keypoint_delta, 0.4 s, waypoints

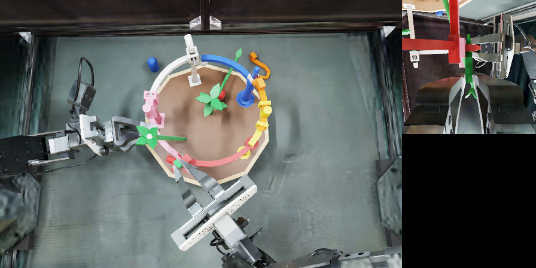R -41 523 57, -60 26 76, -79 -2 -62, 8. L -97 561 132, 98 0 21, 0 100 -1, 9. Camera 718, -1 98 22, 100 1 0

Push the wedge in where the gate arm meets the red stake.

R499512500496502496508502506 L500500500500491500500509500
